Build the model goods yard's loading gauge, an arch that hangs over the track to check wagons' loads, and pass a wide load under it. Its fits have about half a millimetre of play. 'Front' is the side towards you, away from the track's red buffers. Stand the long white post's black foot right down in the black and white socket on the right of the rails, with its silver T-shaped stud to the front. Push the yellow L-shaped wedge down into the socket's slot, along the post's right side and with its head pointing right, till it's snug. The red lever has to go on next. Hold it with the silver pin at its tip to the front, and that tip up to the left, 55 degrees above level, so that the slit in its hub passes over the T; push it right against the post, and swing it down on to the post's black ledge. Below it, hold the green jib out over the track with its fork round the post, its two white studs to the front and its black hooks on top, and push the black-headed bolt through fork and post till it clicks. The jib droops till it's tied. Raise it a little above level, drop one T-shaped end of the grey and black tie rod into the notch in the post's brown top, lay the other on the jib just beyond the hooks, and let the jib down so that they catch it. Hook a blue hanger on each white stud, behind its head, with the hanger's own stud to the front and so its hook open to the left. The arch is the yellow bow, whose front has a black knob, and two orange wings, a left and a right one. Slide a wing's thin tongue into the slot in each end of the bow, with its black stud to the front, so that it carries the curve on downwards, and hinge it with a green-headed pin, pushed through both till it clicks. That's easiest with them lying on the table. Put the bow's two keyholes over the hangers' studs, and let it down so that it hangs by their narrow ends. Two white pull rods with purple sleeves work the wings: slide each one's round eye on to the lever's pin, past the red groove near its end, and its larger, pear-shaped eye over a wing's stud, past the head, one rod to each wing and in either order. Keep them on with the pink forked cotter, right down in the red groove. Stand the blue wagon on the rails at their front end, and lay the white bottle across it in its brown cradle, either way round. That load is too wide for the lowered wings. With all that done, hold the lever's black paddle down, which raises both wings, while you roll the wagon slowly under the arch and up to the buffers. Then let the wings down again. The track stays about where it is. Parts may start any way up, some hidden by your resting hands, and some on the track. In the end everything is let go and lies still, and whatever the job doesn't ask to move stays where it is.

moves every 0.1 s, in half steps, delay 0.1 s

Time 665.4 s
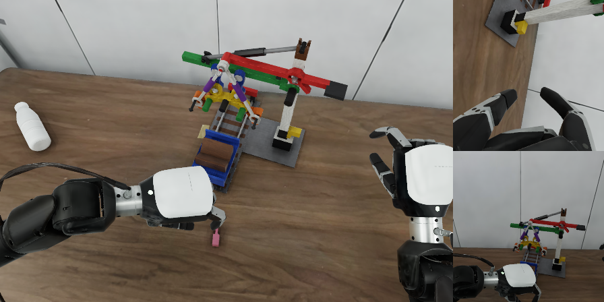C562 R572644327481561577491421560028e593652216 L490667297511596475599489499030e394645273

R518494512501510506500e466532505 L522542499497510508500e521488521
R513492508503508506500e462536503 L520532497499508506500e513480522
R511496505503506508500 L512522500499506504500
R504506501 L506520501501504504500
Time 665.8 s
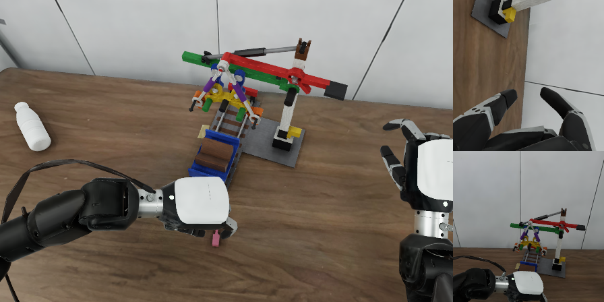C562 R576642330485559579499420559028e589656217 L494675296504596472600494493030e399644276

R500506500e476522499 L506518501
R498506500e472524500 L506516499500504502500e500484512
R498506498 L506516499e498478514
R500508498 L500516502
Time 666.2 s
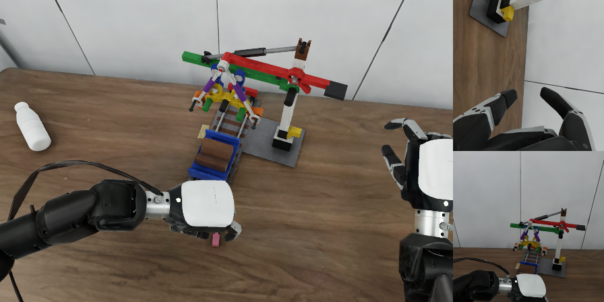C562 R577642330485559579500420559028e585659218 L496679295502596472599494489030e400643277

R500506498 L497516507
Re474520502 L499512506498500502500
Re474520502 L499508504e497484510
L498504502e497484508
